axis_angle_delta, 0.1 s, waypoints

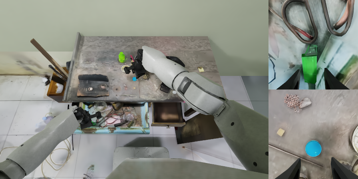R 652 54 53, -11 23 -97, 90 44 1, 47. L 325 373 -51, -8 -3 -100, -93 -36 9, 37. Base. Head 0 66. Camera 162 60 879, 41 0 -91, 0 -100 0

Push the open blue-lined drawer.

right position: 0.0 -0.5 -1.0; rotation: 0.60 -0.52 0.61 0.6; gripper: 4.8
left position: 0.2 0.2 -0.6; rotation: -0.36 0.74 0.58 0.5; gripper: 3.7
head: 0.0 -0.2
